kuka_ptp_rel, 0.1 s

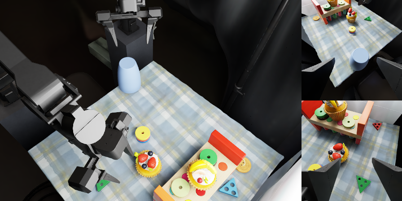R joints 9 106 78 -25 -9 -12, 472 -147 107, 57 25 -78, 40 -91 0, 65. L joints -34 47 40 -39 1 0, 210 104 158, 57 -41 -71, -57 -82 1, 86. Camera 673 -241 673, -42 39 -82, 67 74 0

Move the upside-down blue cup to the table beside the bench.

R: PTP_REL {A1 -2.67, A2 -1.10, A3 -3.34, A4 0.24, A5 -1.94, A6 -3.81}
R: GRIP(66.8)
L: PTP_REL {A1 -1.18, A2 0.29, A3 -1.51, A4 1.75, A5 -0.08, A6 -0.03}
